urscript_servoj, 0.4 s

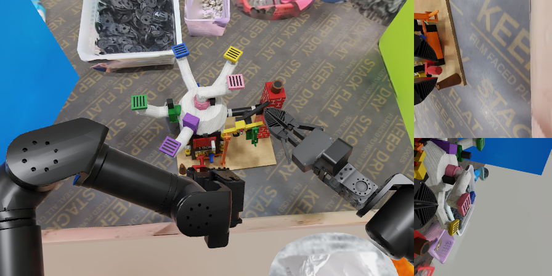R joints -5 -68 14 -134 -49 12 0, 484 -137 270, 75 66 -8, 65 -71 27, 0. L joints 75 168 57 -118 -31 25 -87, 415 27 79, 53 30 -79, -13 95 28, 21. Camera 146 3 873, 42 0 -91, 0 -100 0
servoj([-0.0821, -1.1786, 0.2423, -2.3443, -0.8552, 0.2158, -0.0039]) # right
rq_move(255) # right
servoj([1.3154, 2.9309, 1.0026, -2.0617, -0.5376, 0.4336, -1.5255]) # left
rq_move(198) # left

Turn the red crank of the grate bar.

servoj([1.3087, 2.9363, 1.0141, -2.0718, -0.5275, 0.4379, -1.5464]) # left
rq_move(195) # left
